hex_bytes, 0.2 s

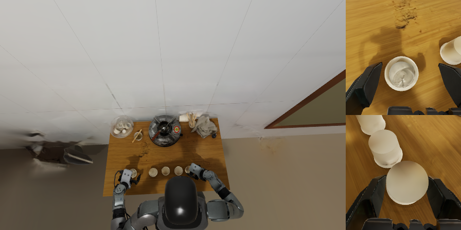R 99 1128 138, -65 70 31, 46 3 89, 50. L -251 1100 114, 25 69 68, 94 -2 -33, 81. Camera 1166, -1 91 42, 100 1 0

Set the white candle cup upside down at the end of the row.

7D07FB8317F67FF7FBAB97F07E380780F7E57E300E
